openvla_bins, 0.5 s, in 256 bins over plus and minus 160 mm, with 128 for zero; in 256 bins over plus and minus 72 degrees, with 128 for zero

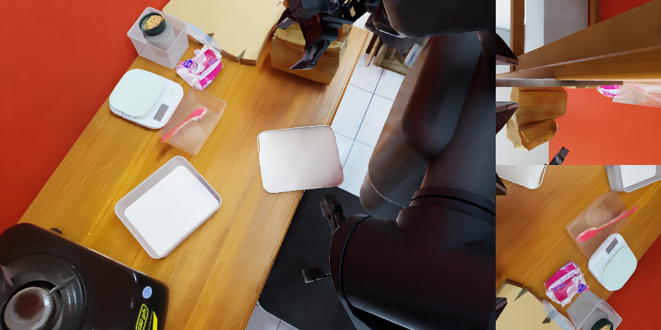R 86 -262 802, -61 28 75, -28 -95 13, 95. L 200 92 883, -34 -87 35, 0 -37 -93, 39. Camera 856, 0 -38 -93

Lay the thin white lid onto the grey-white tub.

102 85 113 112 119 183 251 128 128 128 128 128 128 95
